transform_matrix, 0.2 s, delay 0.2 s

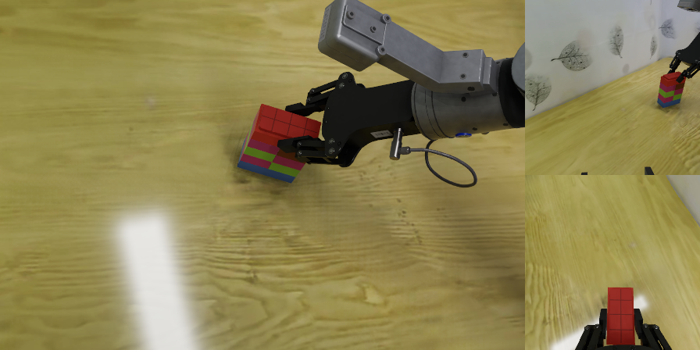R 440 -2 108, 20 59 -78, 95 -30 1, 31. L 319 319 119, 75 -53 -39, -58 -81 -2, 70. Camera 152 199 713, 35 -24 -90, -8 -97 23
right matrix: 0.233 0.953 0.196 0.440 0.748 -0.304 0.590 -0.002 0.622 0.009 -0.783 0.108; gripper: 0.031
left matrix: 0.308 -0.580 0.754 0.319 -0.241 -0.814 -0.528 0.319 0.920 -0.019 -0.391 0.119; gripper: 0.070

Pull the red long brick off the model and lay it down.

right matrix: 0.488 0.781 0.389 0.449 0.602 -0.624 0.498 0.058 0.632 -0.009 -0.775 0.110; gripper: 0.000
left matrix: 0.120 -0.734 0.668 0.375 -0.139 -0.679 -0.721 0.215 0.983 -0.006 -0.184 0.091
